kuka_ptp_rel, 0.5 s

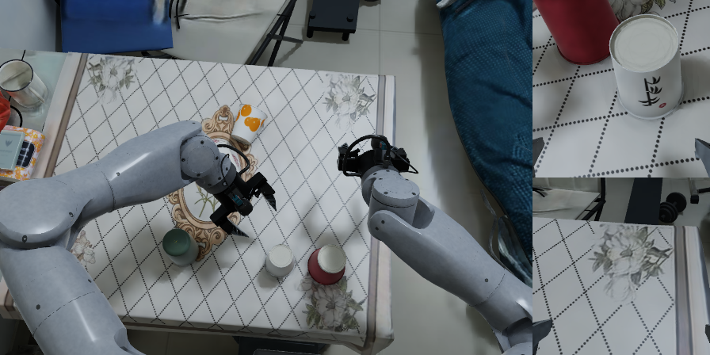R joints -53 -43 33 -113 90 26 -59, 514 -140 183, 76 4 -65, 5 -100 0, 81. L joints 2 -46 29 -87 -29 -23 -54, 347 81 113, -29 -53 -80, -71 67 -19, 82. Camera 92 44 1095, 34 3 -94, 8 -100 0

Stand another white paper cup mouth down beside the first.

R: GRIP(82.6)
L: PTP_REL {A1 -5.96, A2 3.78, A3 2.26, A4 -12.05, A5 17.09, A6 15.60, A7 7.83}
L: GRIP(82.6)
